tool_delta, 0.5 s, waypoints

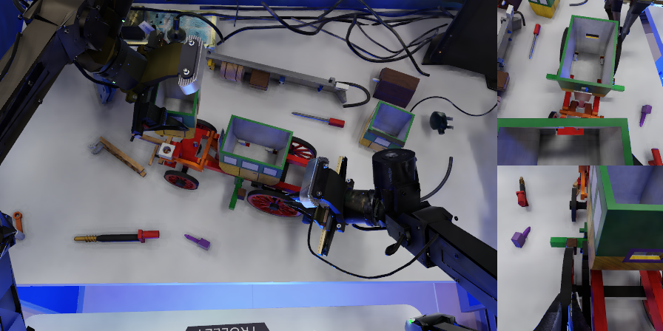R 117 767 254, -84 49 23, 27 0 96, 8. L -58 652 365, 67 74 -7, -11 0 -99, 70. Camera 856, 5 92 38, 100 -6 0

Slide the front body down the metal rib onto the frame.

R500500500500500500492 L527510522488505511459
